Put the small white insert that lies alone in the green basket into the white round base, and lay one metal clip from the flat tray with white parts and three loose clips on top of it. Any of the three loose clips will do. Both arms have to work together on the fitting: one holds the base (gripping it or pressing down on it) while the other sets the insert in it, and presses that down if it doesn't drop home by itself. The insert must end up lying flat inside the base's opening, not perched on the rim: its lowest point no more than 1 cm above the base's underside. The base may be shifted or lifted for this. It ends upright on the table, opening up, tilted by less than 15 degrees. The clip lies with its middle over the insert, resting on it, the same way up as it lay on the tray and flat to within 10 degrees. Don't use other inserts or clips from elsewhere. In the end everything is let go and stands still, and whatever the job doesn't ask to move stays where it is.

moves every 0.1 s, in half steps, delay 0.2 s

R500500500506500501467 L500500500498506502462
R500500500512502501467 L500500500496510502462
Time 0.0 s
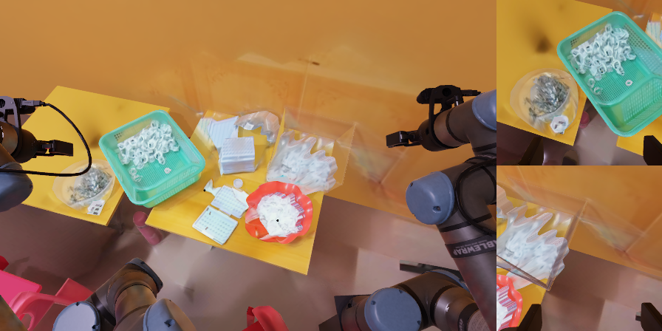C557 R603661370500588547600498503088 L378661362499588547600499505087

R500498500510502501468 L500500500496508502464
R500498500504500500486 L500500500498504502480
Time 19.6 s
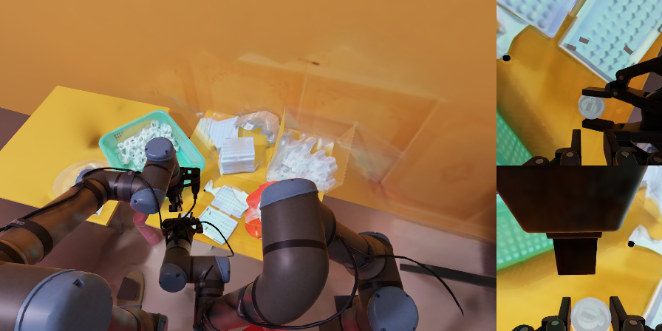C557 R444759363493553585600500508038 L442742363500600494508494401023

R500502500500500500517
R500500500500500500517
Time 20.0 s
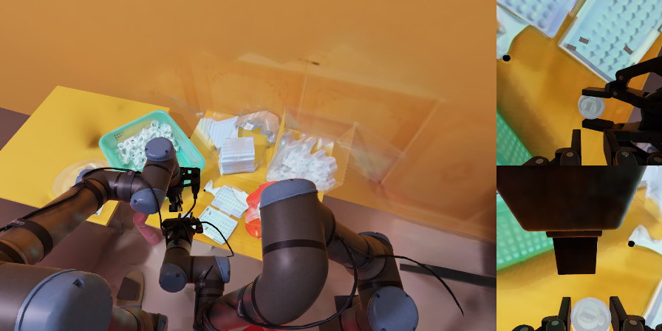C557 R444759363493553585600500508041 L442742363500600494508494401023

hold
hold
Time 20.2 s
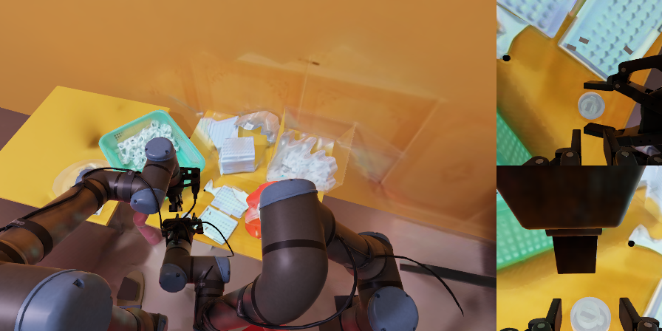C557 R444759363493553585600500508055 L442742363500600494508494401023

R500490498
R501480494
R501470492
R499470492
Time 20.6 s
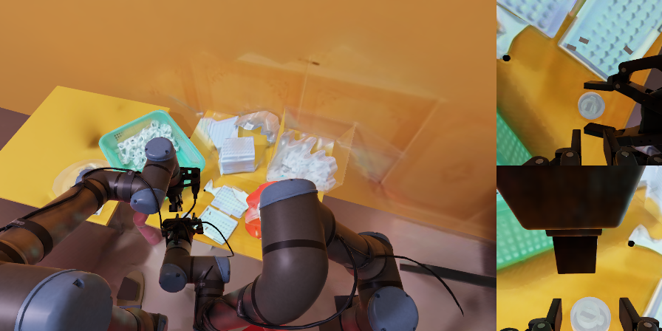C557 R444758363493553585600500508055 L442742363500600494508494401023

R498480496
R500490498
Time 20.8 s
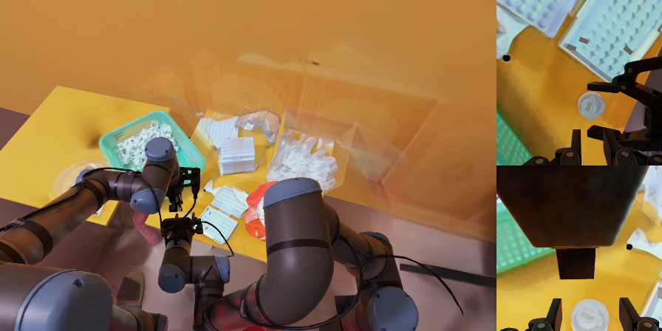C557 R444756362493553585600500508055 L442742363500600494508494401023

R500496500
R500496500
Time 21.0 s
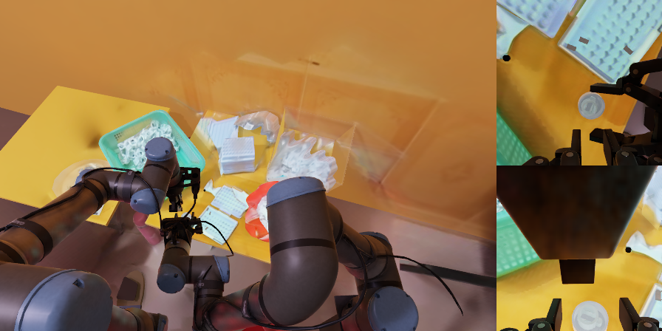C557 R444755362493553585600500508055 L442742363500600494508494401023

R498496500
R500496500
R500496500
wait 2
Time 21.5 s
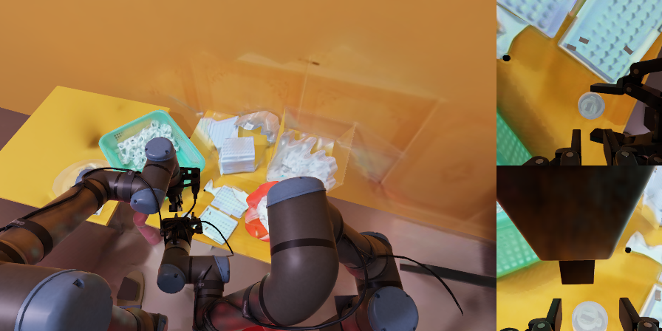C557 R444754361493553585600500508055 L442742363500600494508494401023

hold
R505496486
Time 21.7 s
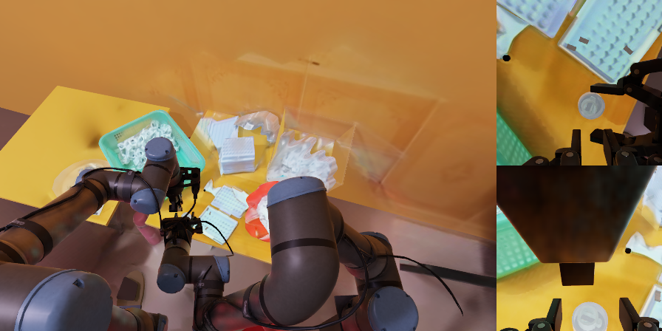C557 R444754361493553585600500508055 L442742363500600494508494401023

R525486450496498500500
R554474405
R590466373494498499500
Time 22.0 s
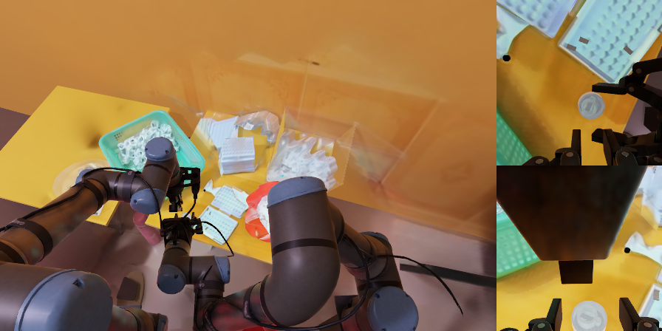C557 R445754360493553585600500508055 L442742363500600494508494401023

R623464364
R650466375
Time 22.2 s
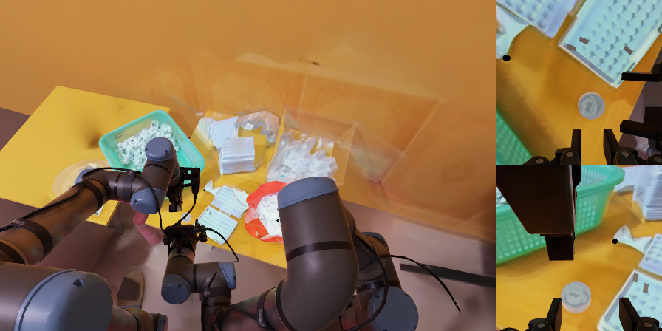C557 R450751350493554584600500509055 L442742363500600494508494401023

R660472398
R652480430502502500500
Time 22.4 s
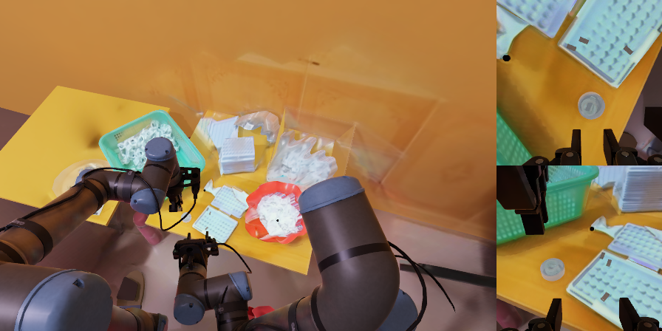C557 R462748338493555583600500509055 L442742363500600494508494401023

R625488459504502500500
R583494481
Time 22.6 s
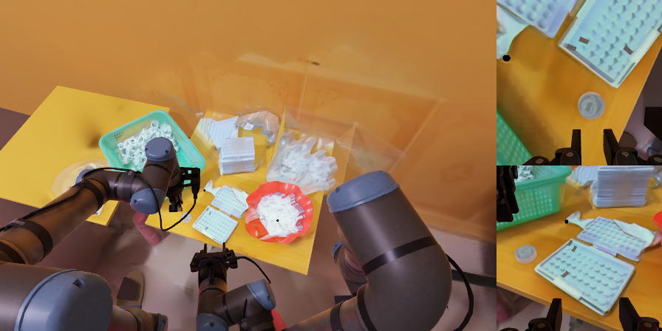C557 R477745329493555583600500509055 L442742363500600494508494401023

R537498492
R508502499
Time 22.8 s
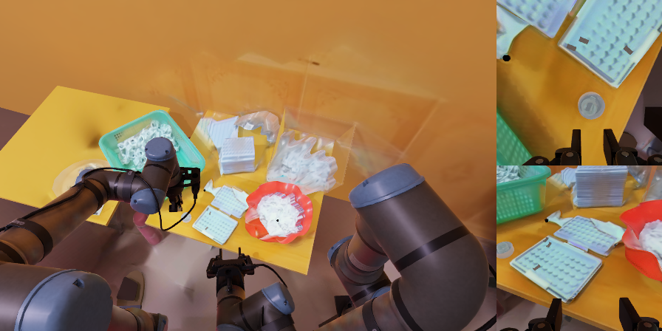C557 R488744326493553584600500508055 L442742363500600494508494401023

R500502500
hold
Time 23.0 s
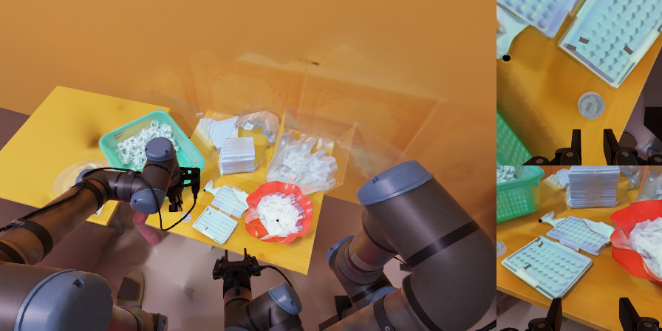C557 R491744325493553584600500508055 L442742363500600494508494401023

hold
hold
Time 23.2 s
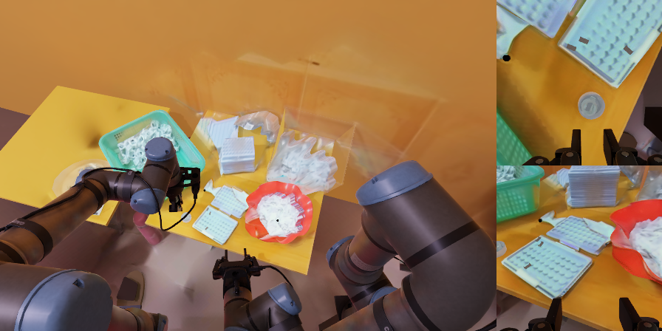C557 R491744325493553584600500508055 L442742363500600494508494401023

L506504499502506500500
L521512492502522498500
L542522482502542498500
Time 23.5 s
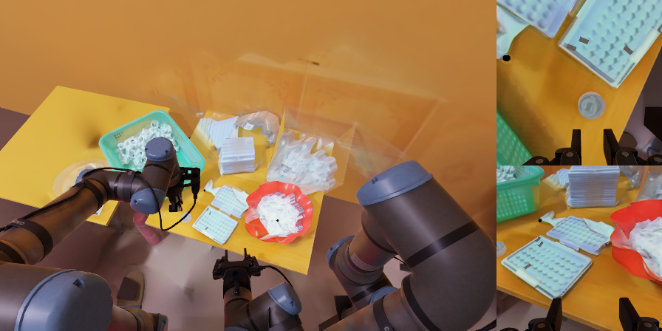C557 R491744325493553584600500508055 L442742363500600495508495400023

L561532470502560498500
L572538463504570498500
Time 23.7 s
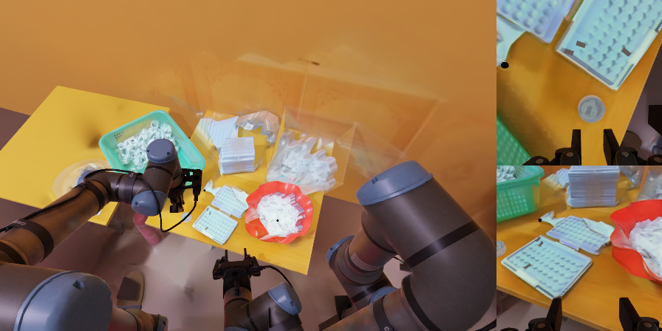C557 R491744325493553584600500508055 L444743362500600496500496400023

L573538457506574499500
L565534459504568498500
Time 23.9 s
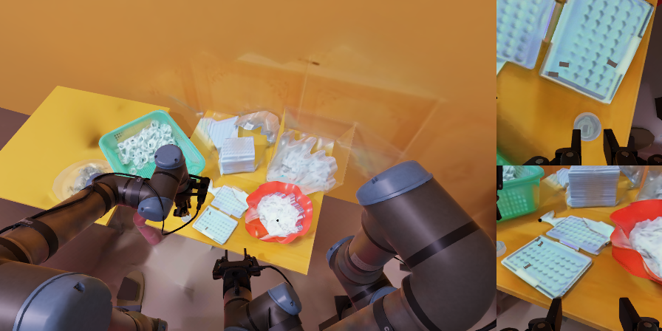C557 R491744325493553584600500508055 L450746360500600497480497402023

L552528463504556500500
L533520473502536500500
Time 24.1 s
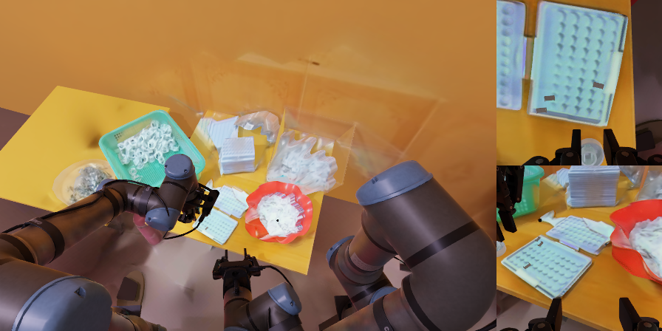C557 R491744325493553584600500508055 L456749356500600499458499409023

L516512486500516500500
L505504494
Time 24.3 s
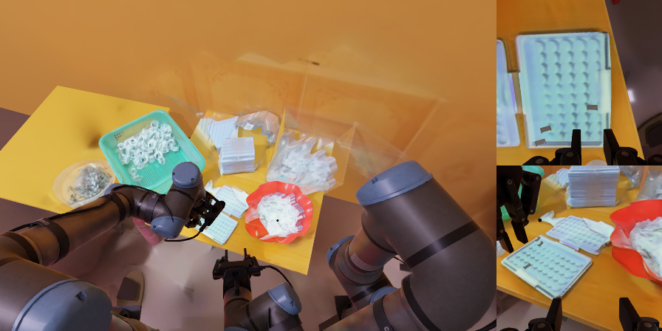C557 R491744325493553584600500508055 L461751353500600500444500417023

hold
hold
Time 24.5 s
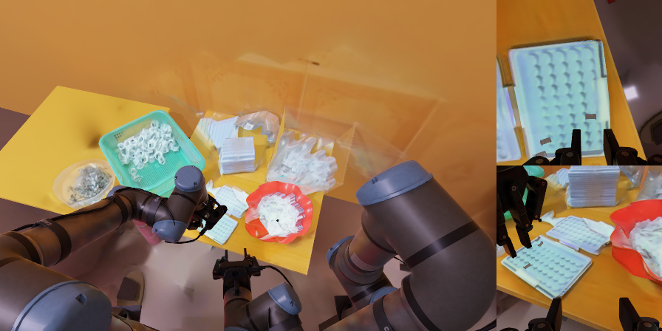C557 R491744325493553584600500508055 L462752352500600500440500420023

hold
hold
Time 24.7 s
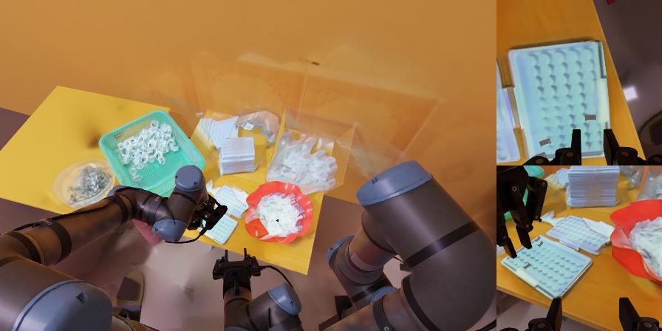C557 R491744325493553584600500508055 L462752352500600500440500420023

L502514498
L504524496
L505530494
L503518494
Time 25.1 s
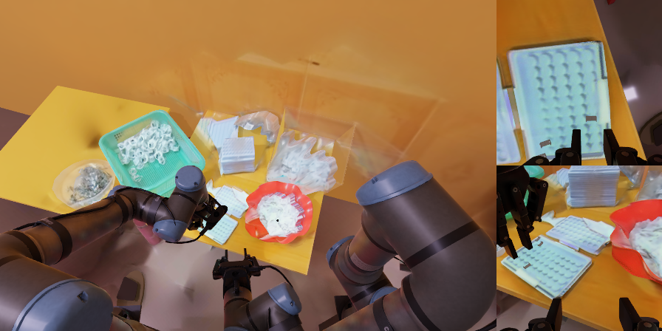C557 R491744325493553584600500508055 L462753352500600500440500420023

L500518496
L500520498
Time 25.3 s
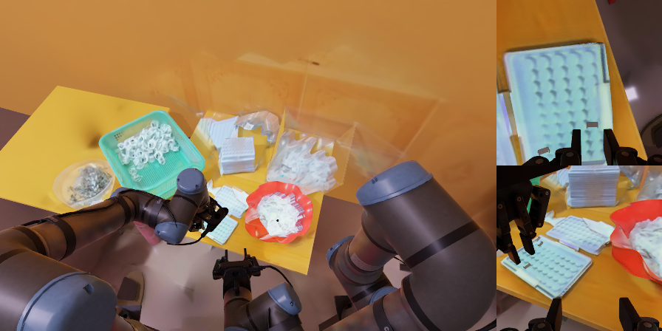C557 R491744325493553584600500508055 L463756352500600500440500420023

L500520498
L500514498
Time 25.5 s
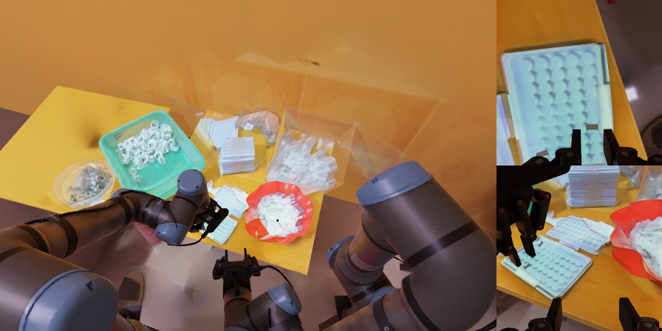C557 R491744325493553584600500508055 L463757352500600500440500420023

L500510498
L500510498
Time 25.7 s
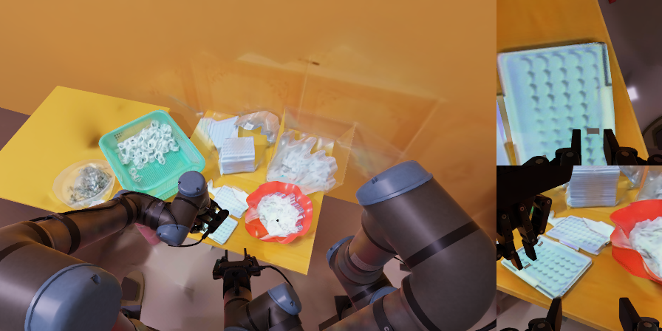C557 R491744325493553584600500508055 L463759352500600500440500420023

L500508498
L500504498
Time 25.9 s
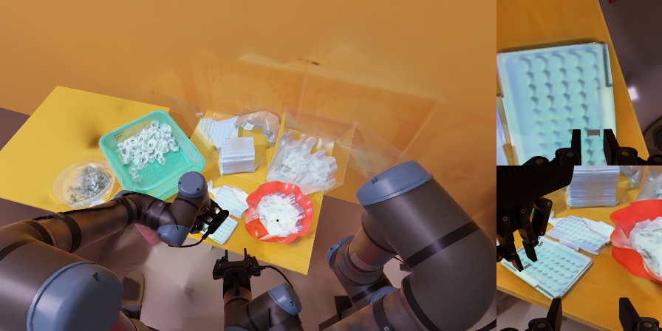C557 R491744325493553584600500508055 L463759352500600500440500420023

hold
L498502498500500500476
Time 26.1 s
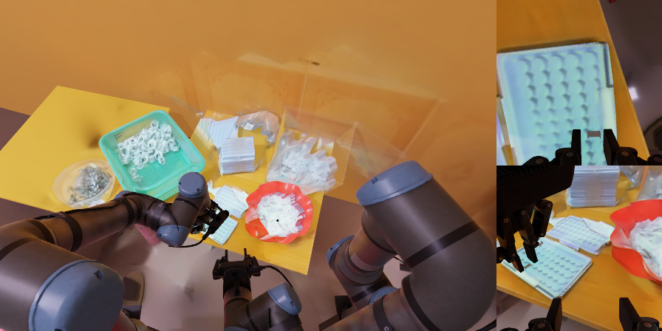C557 R491744325493553584600500508055 L463760352500600500440500420023

L498502498500500500476
L500500498500500500478
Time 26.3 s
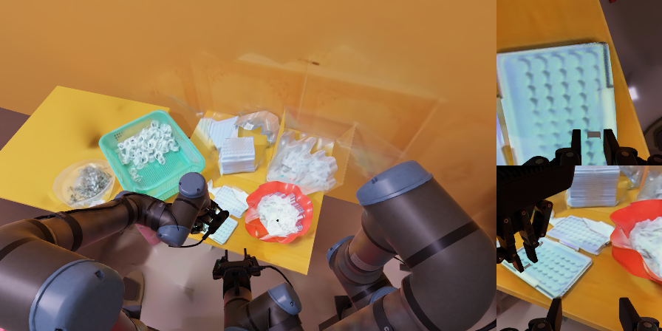C557 R491744325493553584600500508055 L463760352500600500440500420022

L500500498500500500489
L498500498500500500489
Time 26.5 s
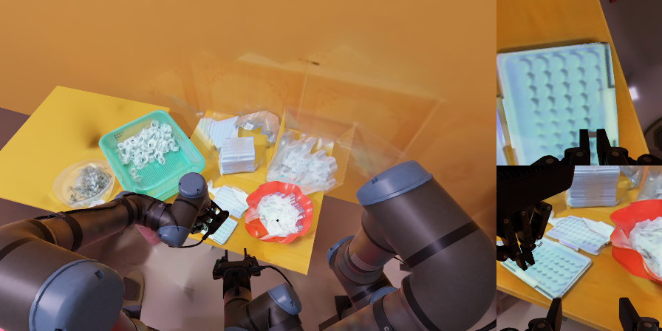C557 R491744325493553584600500508055 L463760352500600500440500420010

L498500500500500500489
L498488500
L500476500
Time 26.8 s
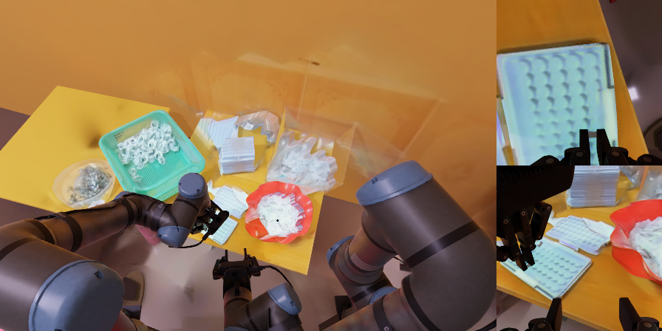C557 R491744325493553584600500508055 L463760351500600500440500420010

L502474502
L502474502
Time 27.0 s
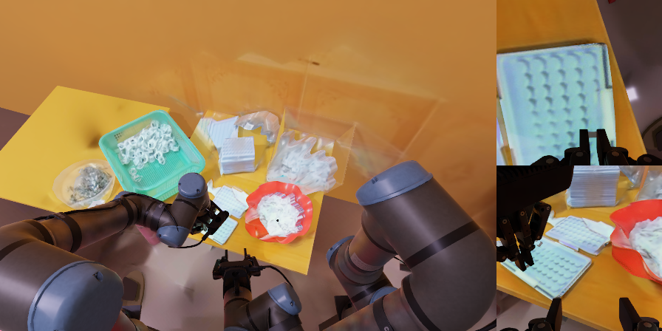C557 R491744325493553584600500508055 L463759351500600500440500420010

L500472502
L500474502
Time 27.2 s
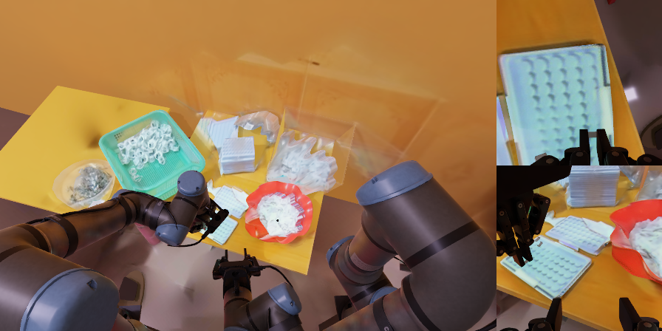C557 R491744325493553584600500508055 L463757351500600499440500420010

L500486502
L500496502
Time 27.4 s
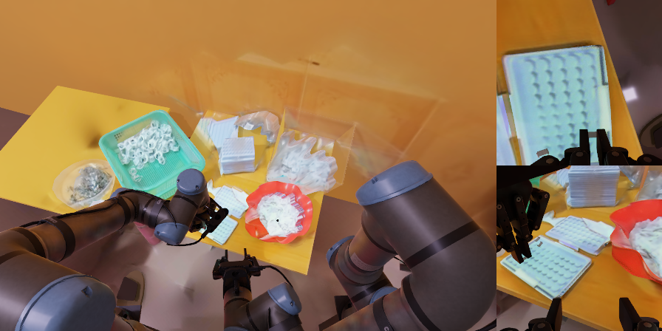C557 R491744325493553584600500508055 L463754351500600500440500420010

L502496502
L502496502
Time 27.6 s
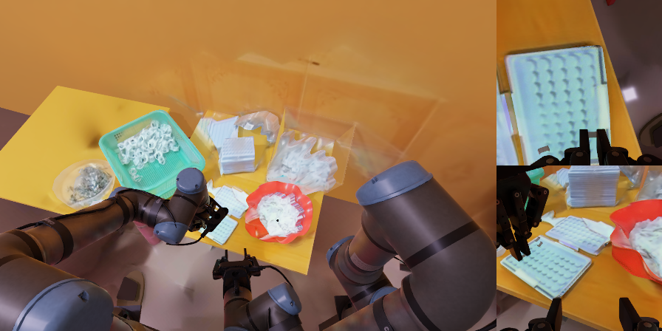C557 R491744325493553584600500508055 L463754351500600500440500420010

hold
hold
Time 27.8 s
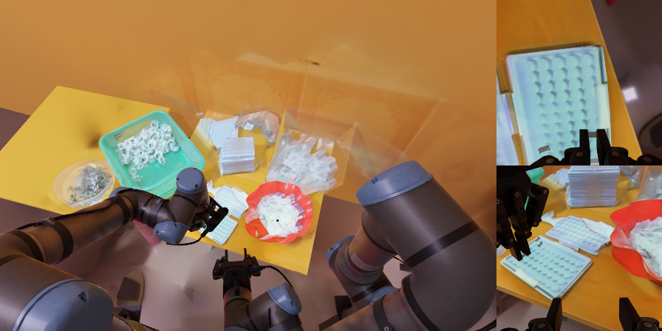C557 R491744325493553584600500508055 L463753351500600500440500420010

hold
L474500519500496500490
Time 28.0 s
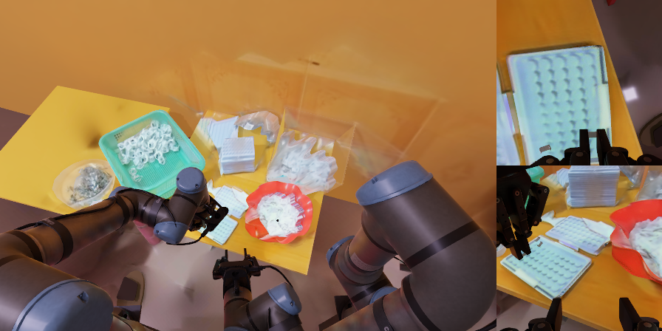C557 R491744325493553584600500508055 L463753351500600500440500420010

L414498555500488500490
L356496583500478500490
L362496570500480500490
